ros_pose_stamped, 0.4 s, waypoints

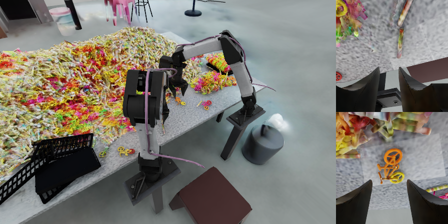R 317 -67 52, 8 -1 -100, -13 -99 0, 54. L 191 148 72, 11 -1 -99, -42 -91 -4, 29. Camera -263 416 686, 57 -40 -72, -57 -82 0
right_pose: {position: {x: 0.3174, y: -0.0671, z: 0.0522}, orientation: {x: 0.997, y: -0.063, z: 0.039, w: 0.004}}
right_gripper: {position: 0.0540}
left_pose: {position: {x: 0.1913, y: 0.1481, z: 0.0717}, orientation: {x: -0.974, y: 0.218, z: -0.056, w: 0.008}}
left_gripper: {position: 0.0294}

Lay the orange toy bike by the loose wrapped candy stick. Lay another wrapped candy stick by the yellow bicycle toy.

right_pose: {position: {x: 0.3174, y: -0.0671, z: 0.0520}, orientation: {x: 0.997, y: -0.063, z: 0.039, w: 0.004}}
right_gripper: {position: 0.0548}
left_pose: {position: {x: 0.1918, y: 0.1297, z: 0.0549}, orientation: {x: -0.972, y: 0.231, z: -0.048, w: -0.012}}
